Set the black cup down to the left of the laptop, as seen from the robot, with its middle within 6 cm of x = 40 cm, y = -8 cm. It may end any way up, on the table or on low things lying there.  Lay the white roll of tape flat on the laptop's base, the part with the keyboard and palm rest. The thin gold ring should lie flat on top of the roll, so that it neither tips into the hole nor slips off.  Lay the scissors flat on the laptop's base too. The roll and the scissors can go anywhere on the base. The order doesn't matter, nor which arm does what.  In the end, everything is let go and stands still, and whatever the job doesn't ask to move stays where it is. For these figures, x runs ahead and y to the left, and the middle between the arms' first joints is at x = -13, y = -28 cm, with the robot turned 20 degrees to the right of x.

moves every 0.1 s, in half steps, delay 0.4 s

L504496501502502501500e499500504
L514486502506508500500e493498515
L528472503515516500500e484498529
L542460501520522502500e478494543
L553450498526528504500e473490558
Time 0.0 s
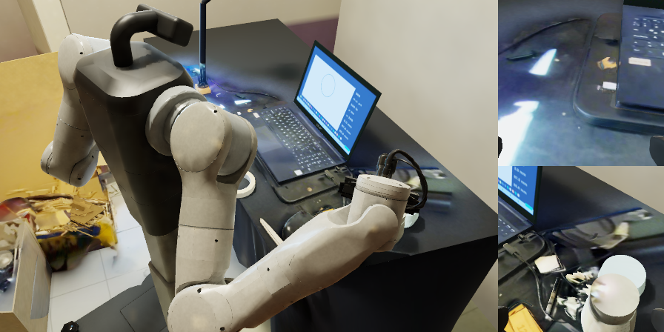C542 R567649396532559574592498462083e482651331 L458682539570558540552497415083e383669444

L562442491530536504500e469486570
L569440480534542505500e468478580
L571442470535546507500e467470588
L570446458537550510500e465458594
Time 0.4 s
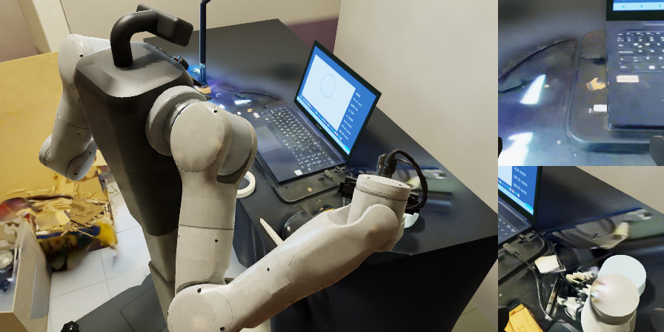C542 R567649396532559574592498462082e482651331 L464676539575555538541508409083e379668451

L566454446539552510500e467446596
L556464436538554512500e469436595
L544478430537556516500e474424594
L530494426534556519500e479412592
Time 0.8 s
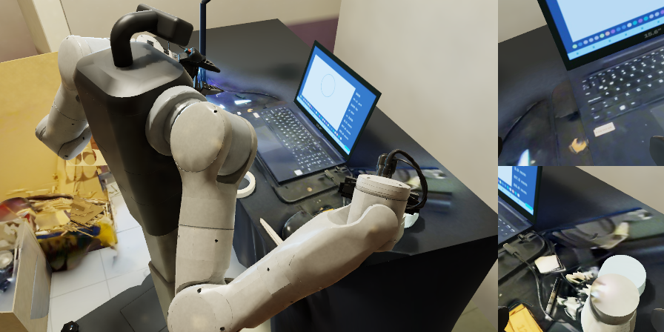C542 R567649396532559574592498462082e482651331 L479664535582550526510533406083e373663468

L516508425532554523500e483402585
L499518432530552524500e488394576
L484528440527548528500e492390563
L468536450524544529500e498386552
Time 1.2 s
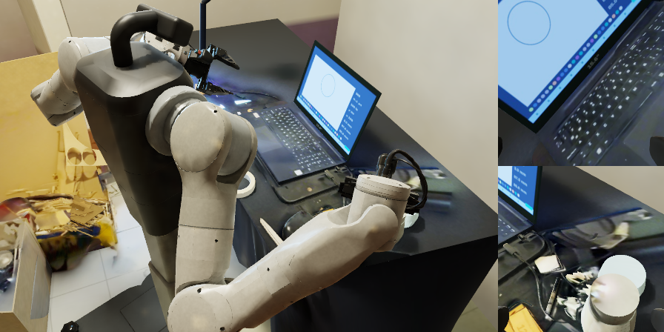C542 R567649396532559574592498462082e482651331 L489658521584554507470556423083e366648488

L455538458520542530500e500386538
L445538470517536531500e506388527
L439534480515532530500e507392517
L435532485512528529500e510400507
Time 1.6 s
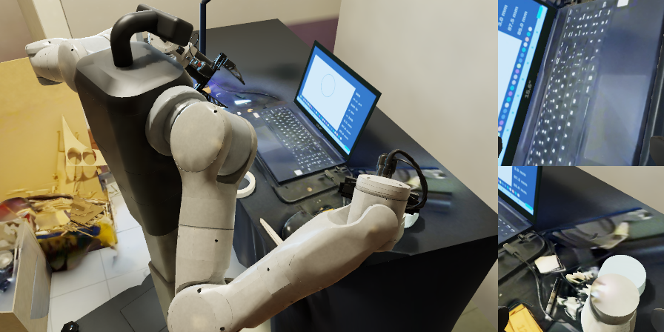C542 R567649396532559574592498462082e482651331 L488662507571570490435560453083e364626503

L434526496510522526500e511410499
L439520499509516524500e511420493
L447514502506512521500e511434491
L455510502503510516500e509448490
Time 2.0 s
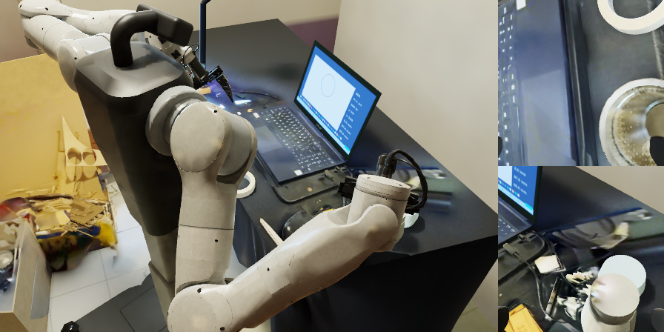C542 R567649396532559574592498462082e482651331 L476670502551585484414547480083e365603508

L467506504503506511500e507462492
L480502502502502507500e504478495
L492502499e503492499
hold
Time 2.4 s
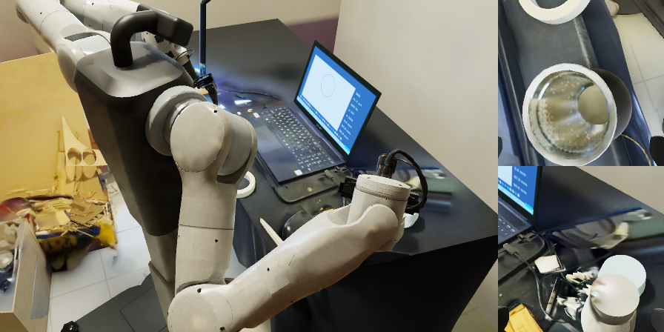C542 R567649396532559574592498462082e482651331 L464673502534593484406533493083e367588507

hold
hold
hold
L504522495500502500460
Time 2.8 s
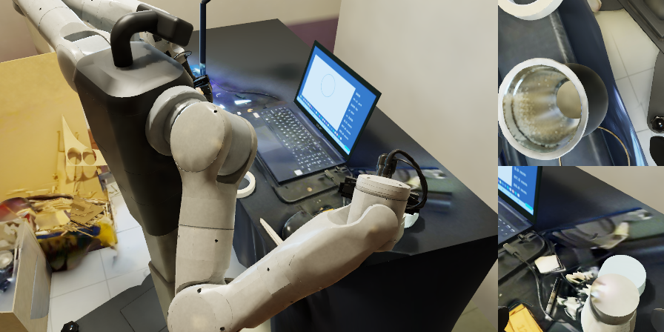C542 R567649396532559574592498462082e482651331 L461674502530594484405529495083e368583507

L507546490500502500460
L506532494498498499467
L506526496500498500486
L509530499
L506532494
L504518499
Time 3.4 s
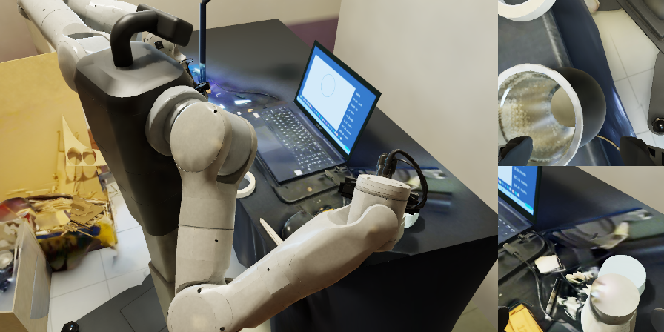C542 R567649396532559574592498462082e482651331 L461679501529594484404529496045e369587509

L504514499
L506516502
L504516501
L505514504
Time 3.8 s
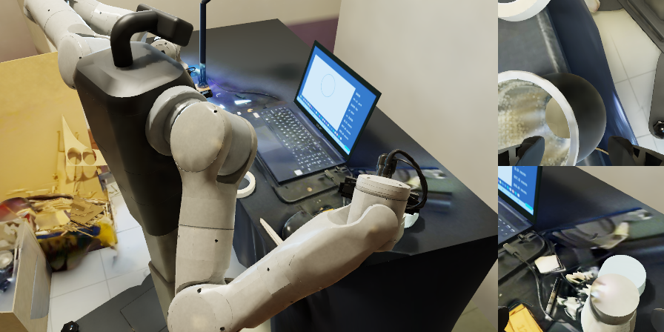C542 R567649396532559574592498462082e482651331 L463685499530594484404529496036e371590512

L505510504
L503510503
L503510503
L505510504
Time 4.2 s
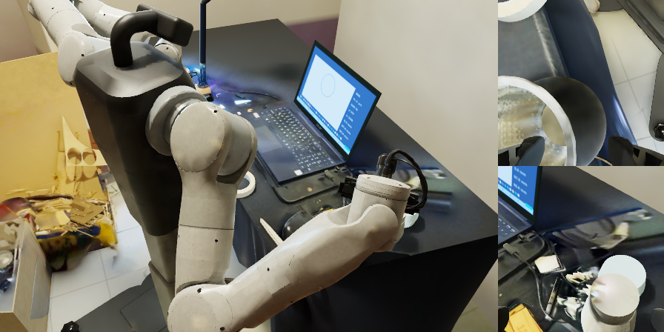C542 R567649396532559574592498462082e482651331 L464688498530594484404529496036e374590513

L505506504
L503502503
hold
L501500504
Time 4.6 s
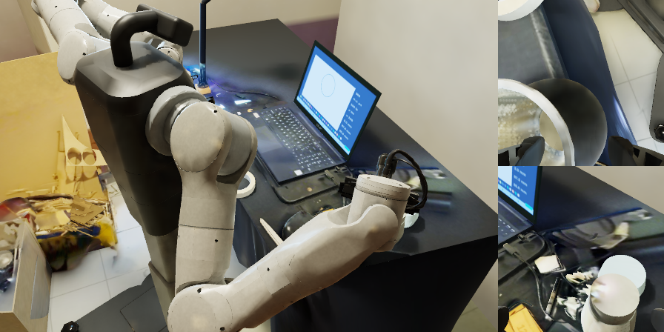C542 R567649396532559574592498462082e482651331 L464690498530594484404529496036e376589515

L501500504
L501500504
L501500504
hold
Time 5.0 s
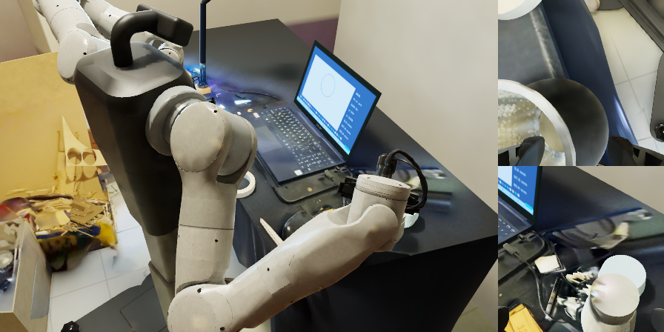C542 R567649396532559574592498462082e482651331 L465691498529594484404529496036e377589515

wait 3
L500500500500500500464
L500500500500500500464
L500500500500500500479
hold
hold
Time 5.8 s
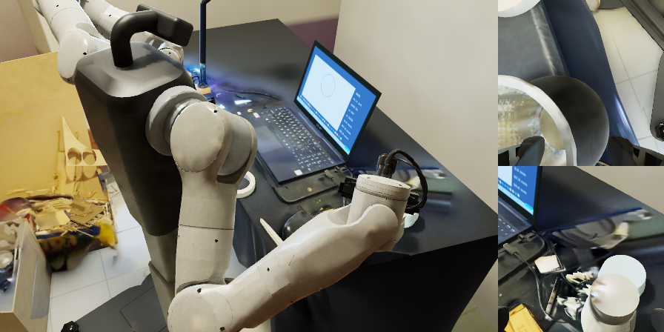C542 R567649396532559574592498462082e482651331 L465691499530594484404529496029e377589515

hold
L496474507
L495448515
L503446537499496496497
L497462556499490496497
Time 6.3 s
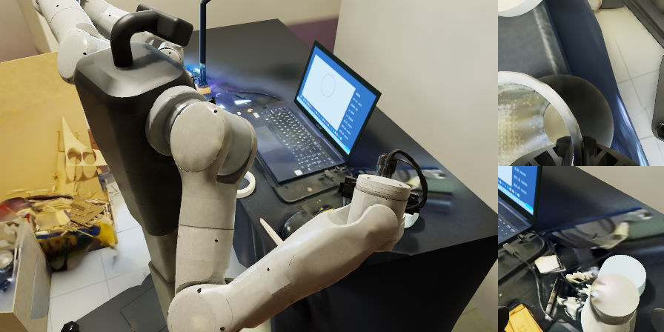C542 R567649396532559574592498462082e482651331 L465691499530594484405530495004e377589515

L494480570501486498497
L496488572501486498497
L497494547501492498497
L496496545501492498497
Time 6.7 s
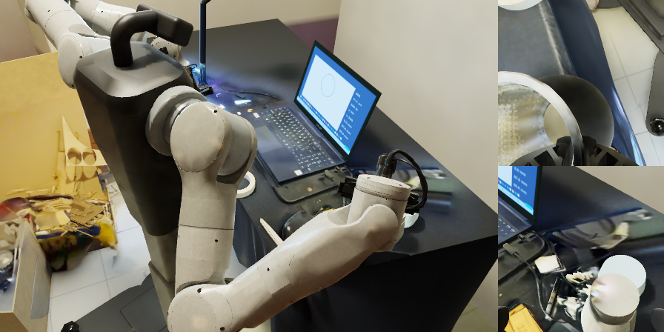C542 R567649396532559574592498462082e482651331 L463683504529594484404528493004e371591512

L494498557499490497497
L491498573501488498497
L491498573501488498497
L492496571501488498497
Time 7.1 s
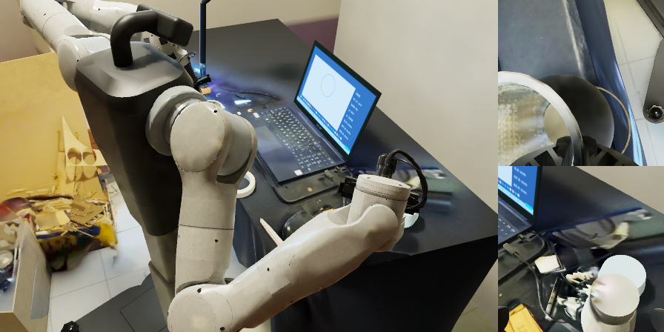C542 R567649396532559574592498462082e482651331 L461682516530595487405528486004e368593510

L492496571501488498497
L492496571501488498497
L491496573501488498497
L493498573501488496497
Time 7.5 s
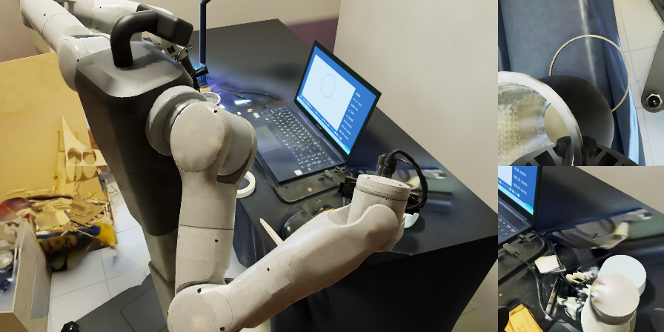C542 R567649396532559574592498462082e482651331 L458682530531595489406528479004e368593510

L492498571501488496497
L495498549501492498497
L499502542501494498497
L500508538501494498497
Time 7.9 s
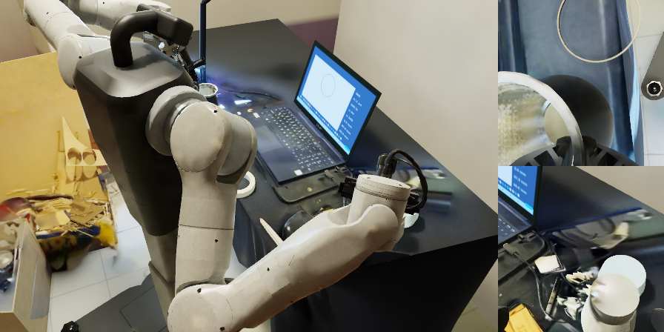C542 R567649396532559574592498462082e482651331 L455682544532594492409528471004e370592511

L498508537503492499497
L502502526
L505506516
L507510511
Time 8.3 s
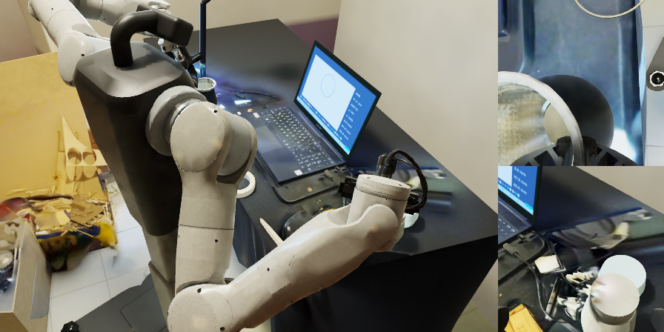C542 R567649396532559574592498462082e482651331 L453684554532594493411528465004e374590514

L506512508
L506508506
L506504506
L506502506
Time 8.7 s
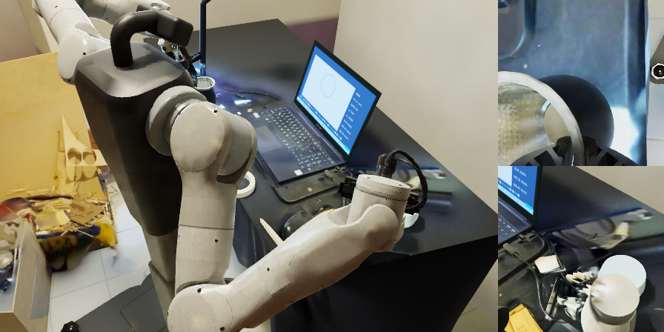C542 R567649396532559574592498462082e482651331 L452687558532595495411528463004e377589515

L508502507
L508504507
L507502504
L508498502
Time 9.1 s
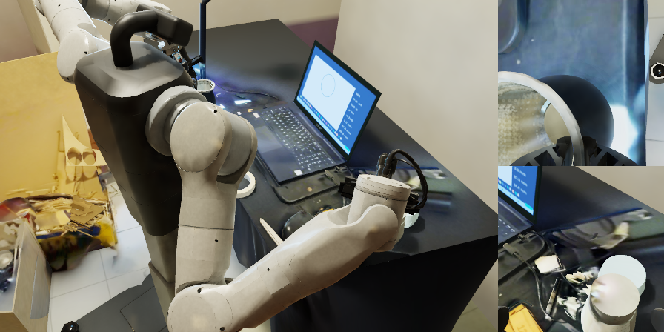C542 R567649396532559574592498462082e482651331 L452689559532595495412528463004e378589516

L508496502
L506496502
L506496502
L506496502
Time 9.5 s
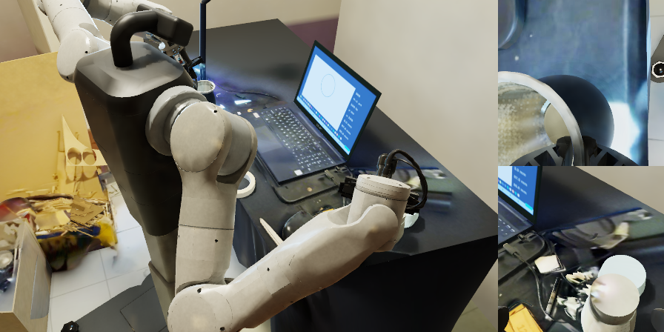C542 R567649396532559574592498462082e482651331 L452691560532594495412528463004e380589517

L506496502
L506496502
L506496502
L506496502
L504496501
L504498499
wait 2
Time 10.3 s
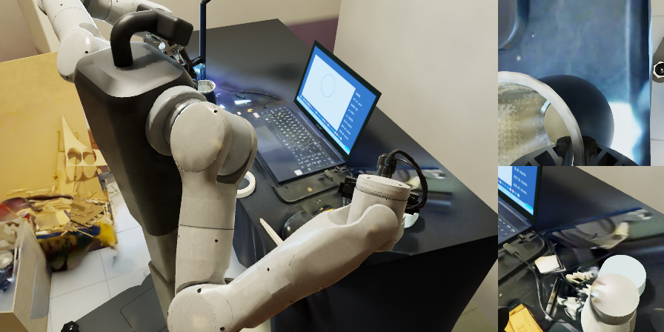C542 R567649396532559574592498462082e482651331 L452691560533594495412529463004e380589517

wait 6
L500500500500500500535
L500500500500500500535
L498500499500500500525
L498500499500500500506
hold
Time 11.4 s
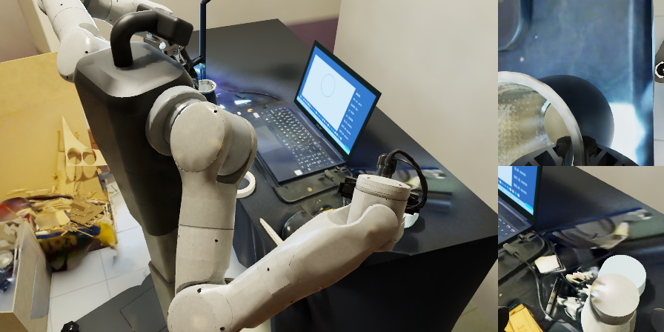C542 R567649396532559574592498462082e482651331 L453690560533594495412529463008e380589517

L496502501
L496502501
L491480495
L484456491
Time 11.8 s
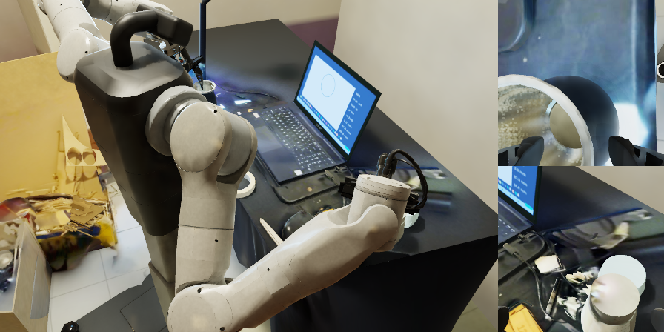C542 R567649396532559574592498462082e482651331 L453690560534594495412530463037e379589516

L486444491
L489444490
L494468494
L499490497
L496502499
hold
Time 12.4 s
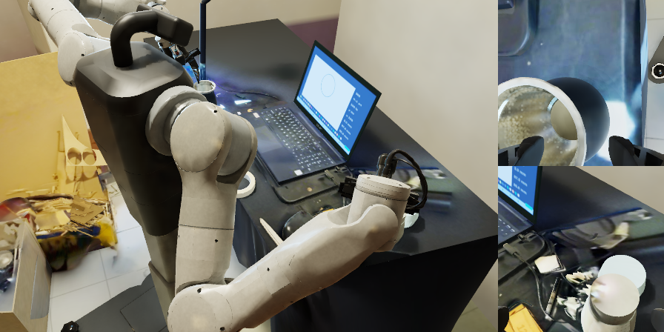C542 R567649396532559574592498462082e482651331 L450681559533594495412529463037e373590513

hold
hold
hold
hold
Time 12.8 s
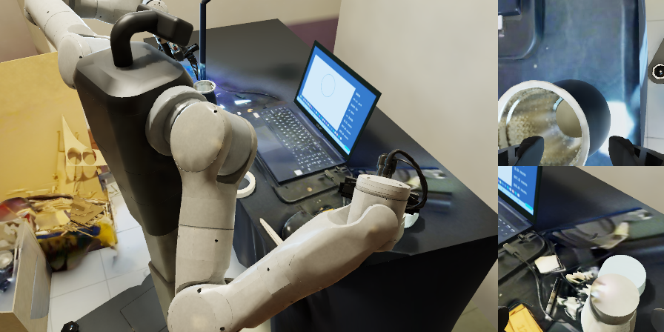C542 R567649396532559574592498462082e482651331 L450678558534594495412530463037e371591512

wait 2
L506498500e506494502
L527486496499496496500e513482504
L557468491501494492500e523468507
L580460480501494490500e535458509
L603456466502494488500e549448512
L618460448499494489500e563442512
L629468426497494491500e578442513
L630486403496494494500e593446511
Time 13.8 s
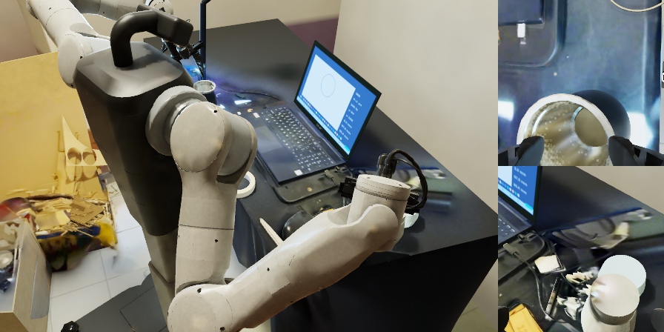C542 R567649396532559574592498462082e482651331 L458674557537593497414533460037e375587513

L623506378494496498500e604450509
L607528356492496504500e616460504
L581548339492498512500e625472498
L552566327494500519500e628484493
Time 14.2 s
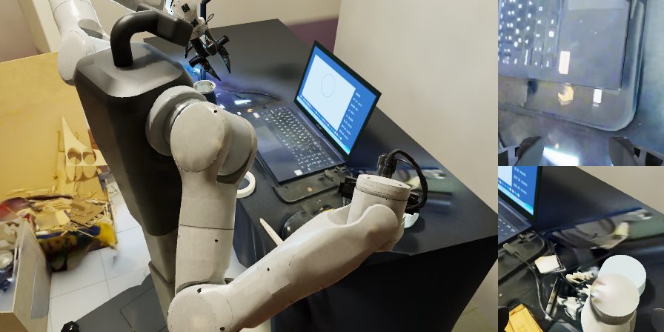C542 R567649396532559574592498462082e482651331 L483667545544590499420539454037e389575515

L518578321495502523500e629496485
L484582321498506527500e624506479
L456578330501508530500e616516472
L432568346503512530500e605524469
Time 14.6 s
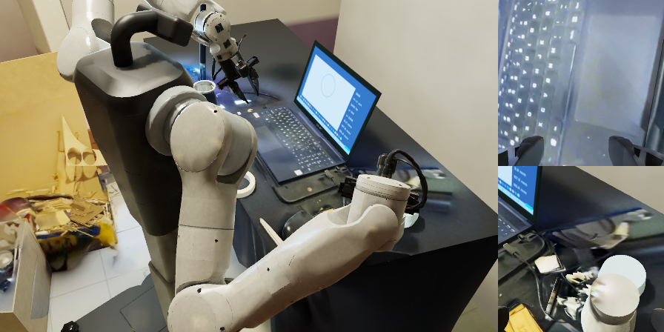C542 R567649396532559574592498462082e482651331 L503673516540592497421533448037e413568515

L421554367505514529500e590526468
L419542388506514527500e578528468
L427528413505514523500e562524472
L444518440503512516500e543518478
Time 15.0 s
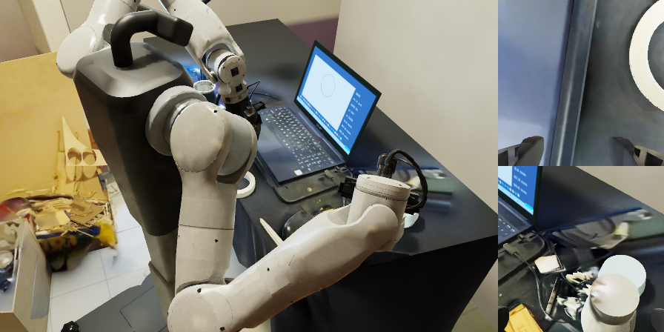C542 R567649396532559574592498462082e482651331 L499689481521598496415516450037e438569511

L467508464501508509500e523510487
L486502485e510504495
L497500495
hold
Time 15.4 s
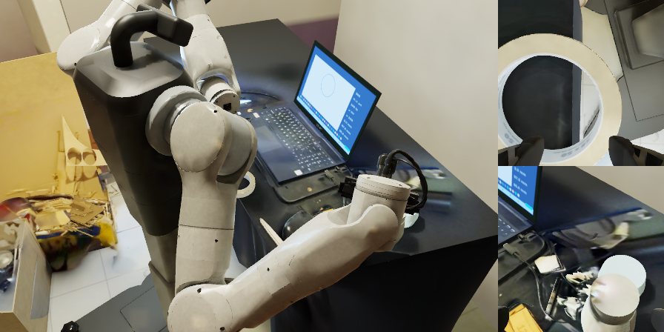C542 R567649396532559574592498462082e482651331 L483697461503600500409502459037e453574505

hold
hold
L501516498
L501530498
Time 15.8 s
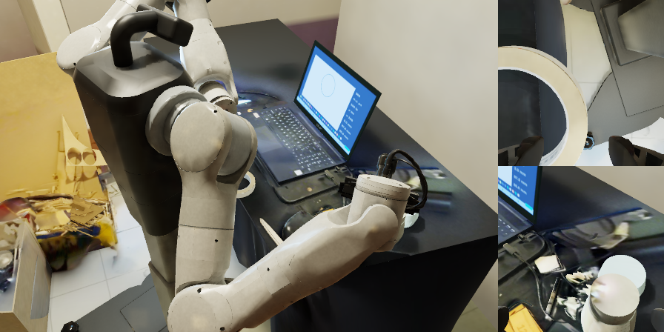C542 R567649396532559574592498462082e482651331 L480698458500600500408500461037e456575504

L502532501
L502518501e516498482
L502514501e516494482
L503514503
L502516501
L502514501
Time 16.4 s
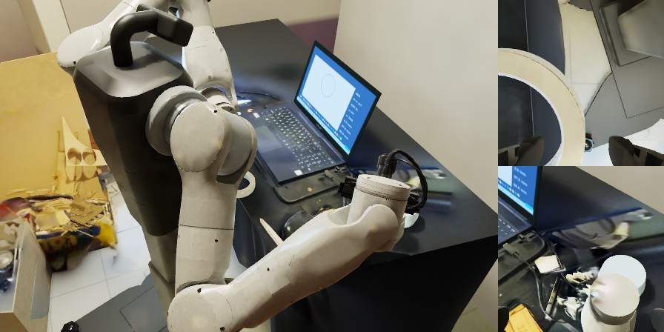C542 R567649396532559574592498462082e482651331 L480703458499600500408499461037e458579503

L504512501
L504510501
L504510501
L502512501e509500490
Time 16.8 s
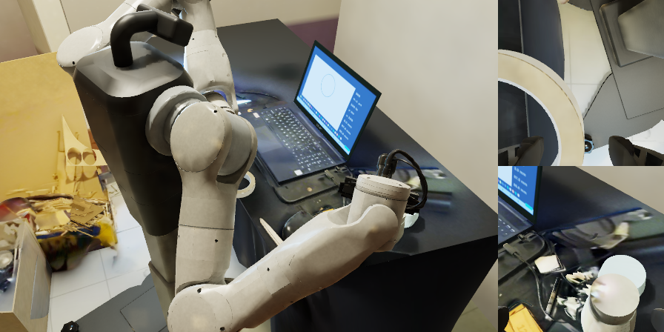C542 R567649396532559574592498462082e482651331 L480706458499600500408500461037e461579501

L503508499e507498490
hold
L504500501
hold
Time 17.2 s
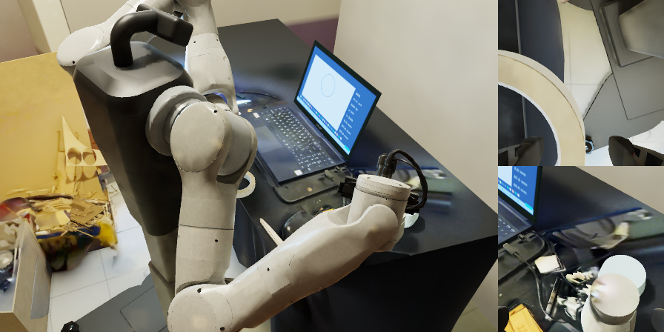C542 R567649396532559574592498462082e482651331 L480708458499600500408499461037e462581501

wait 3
L502500501500500500463
L500500500500500500463
L500500500500500500477
L498500499500500500487
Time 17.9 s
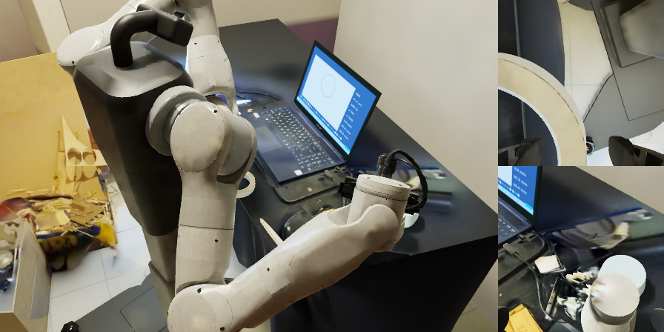C542 R567649396532559574592498462082e482651331 L480709458500600500408500461037e463581500

L498500499500500500487
L498500499500500500487
hold
hold
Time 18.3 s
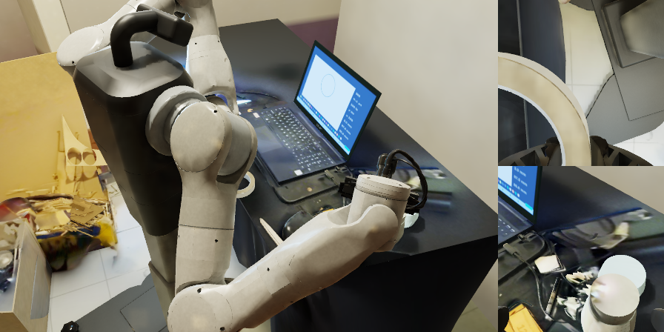C542 R567649396532559574592498462082e482651331 L480709458500600500408500461014e463580500

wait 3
L497466510e472474514
L489402526e420430533
L491386529e405422532
L496440511e450460513
L499486502
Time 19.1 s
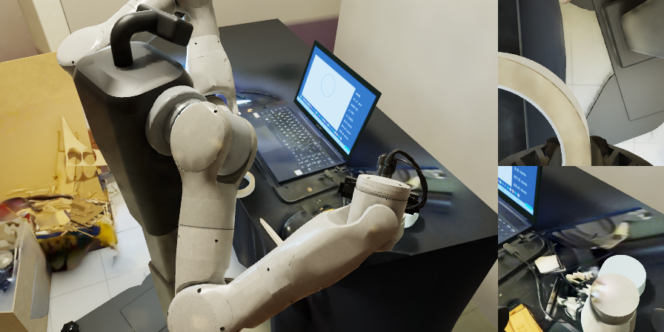C542 R567649396532559574592498462082e482651331 L480707458500600500408500461014e461579500

hold
hold
hold
L511500504498500499490e499502502
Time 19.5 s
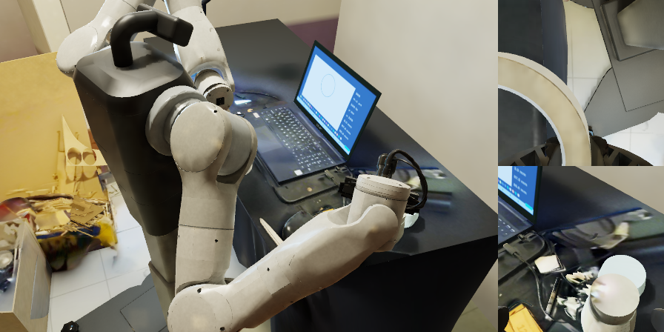C542 R567649396532559574592498462082e482651331 L478692462500600500408500461014e449569505

L535504515495498496490e496506507
L568506537490494491490e489510515
L589506562489492488490e485514520
L596506594491492489490e482518524
L585506626496496492490e479520525
L564506653e479522525
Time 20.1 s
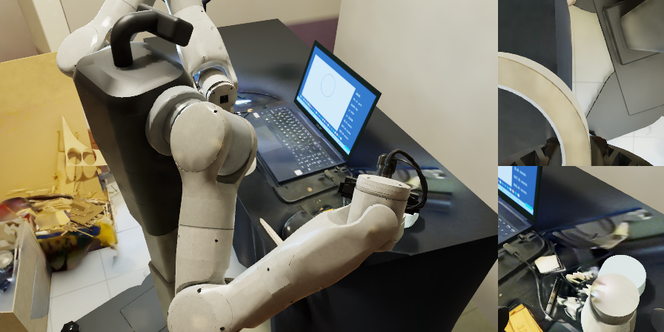C542 R567649396532559574592498462082e482651331 L483692464502600497408500461014e448570506

L536506667506500502490e477522524
L508504671510502507490e478522522
L488500656511502510490e481518519
L478498625510500509490e485512514
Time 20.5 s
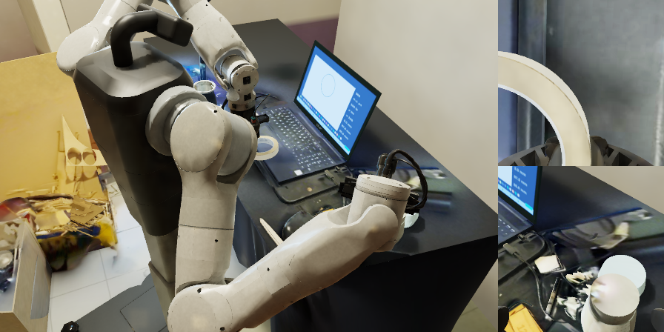C542 R567649396532559574592498462082e482651331 L500694484508599491409503459014e444573511

L482500576506500506490e491508508
L492500531e497504503
L498500506
hold
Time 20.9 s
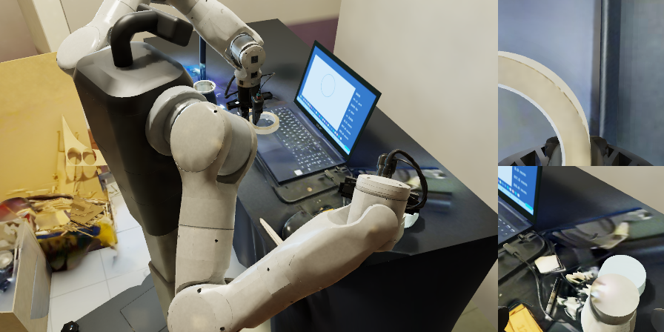C542 R567649396532559574592498462082e482651331 L500694516502600498408501462014e440577515

hold
hold
L497516510e503510503
L490546524e508526507
